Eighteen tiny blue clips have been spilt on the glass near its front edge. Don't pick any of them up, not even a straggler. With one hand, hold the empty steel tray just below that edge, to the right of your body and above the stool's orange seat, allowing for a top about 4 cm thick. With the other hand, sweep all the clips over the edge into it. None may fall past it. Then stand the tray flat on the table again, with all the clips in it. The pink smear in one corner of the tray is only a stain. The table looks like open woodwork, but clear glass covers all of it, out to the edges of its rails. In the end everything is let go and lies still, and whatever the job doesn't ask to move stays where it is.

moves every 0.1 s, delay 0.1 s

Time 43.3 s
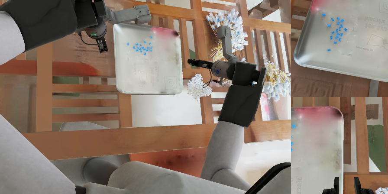C567 R619695328488590542599512503024e604643224 L526687329529595509530500405004e444602276

hold
hold
hold
hold
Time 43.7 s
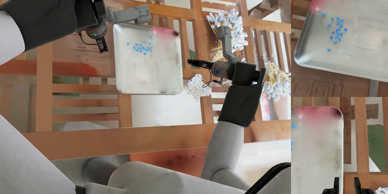C567 R619695328488590542599512503024e604643224 L526687329529595509530500405004e444602276

hold
hold
hold
hold
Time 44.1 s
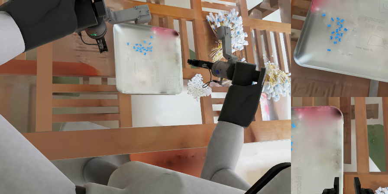C567 R619695328488590542599512503024e604643224 L526687329529595509530500405004e444602276

hold
hold
hold
hold
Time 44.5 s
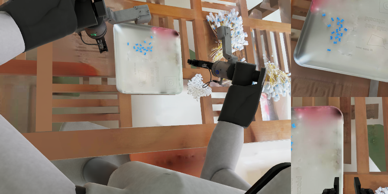C567 R619695328488590542599512503024e604643224 L526687329529595509530500405004e444602276

done
